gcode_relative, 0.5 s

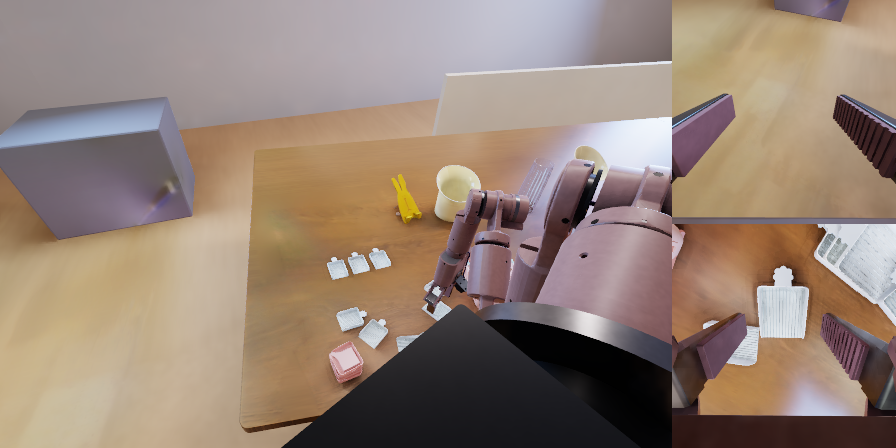R 288 -550 41, 0 0 -100, -12 99 0, 66. L 584 433 33, 75 -1 -67, -2 -100 -1, 81. Base. Head -37 41. Camera 48 -37 753, 60 -45 -66, -60 -80 0

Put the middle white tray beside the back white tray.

T1 G91 G1 X-1.2 Y1.4 Z-8.6 A0.2 B-0.3 C-1.0 S67.0
